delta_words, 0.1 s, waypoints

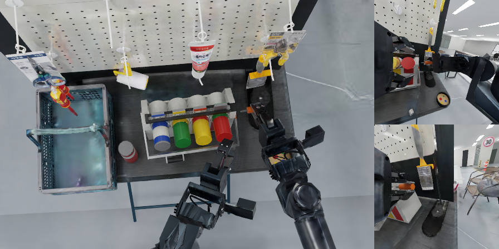R 190 1426 372, -35 41 84, 7 91 -41, 18. L 105 1374 247, 41 36 84, 6 91 -41, 65. Camera 1603, 0 97 22, 100 0 0

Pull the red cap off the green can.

R tipaway 0 close 18 L right 0 tipaway 0 close 1
